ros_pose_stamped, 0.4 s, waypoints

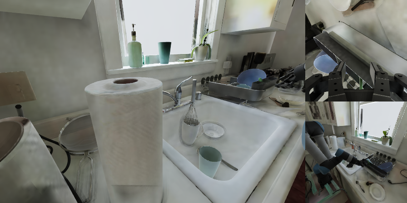R 342 -330 353, 60 -56 -57, 4 73 -68, 40. Camera 210 612 521, 76 -53 -38, -58 -82 -2
pose: {position: {x: 0.3418, y: -0.3301, z: 0.3532}, orientation: {x: -0.099, y: 0.880, z: -0.354, w: 0.299}}
gripper: {position: 0.0404}

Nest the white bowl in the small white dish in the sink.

pose: {position: {x: 0.2560, y: -0.4461, z: 0.2645}, orientation: {x: -0.162, y: 0.923, z: -0.345, w: 0.057}}
gripper: {position: 0.0406}
